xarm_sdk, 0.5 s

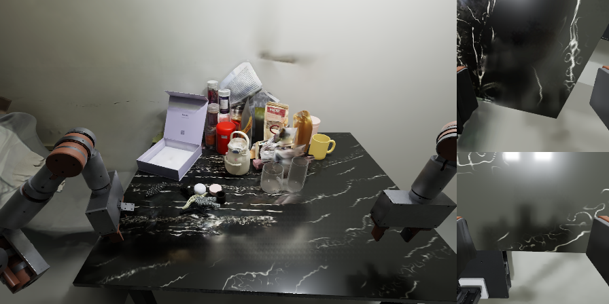R 511 -440 137, 1 2 -100, -2 -100 -3, 72. L 539 311 135, 0 0 -100, -96 -27 0, 72. Base. Camera 148 -1 653, 83 0 -56, 0 -100 0
right.set_servo_cartesian([510.7, -439.6, 137.2, -178.6, -0.6, -1.1])
right.set_gripper_position(845)
left.set_servo_cartesian([539.0, 311.3, 135.2, -179.8, 0.0, -74.2])
left.set_gripper_position(846)
base.move(0.0, 0.0, 0.0)

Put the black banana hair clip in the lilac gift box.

right.set_servo_cartesian([510.6, -439.6, 137.1, -178.6, -0.5, -1.1])
left.set_servo_cartesian([539.0, 311.4, 135.2, -179.8, 0.0, -74.2])
base.move(25.1, 0.7, -2.3)
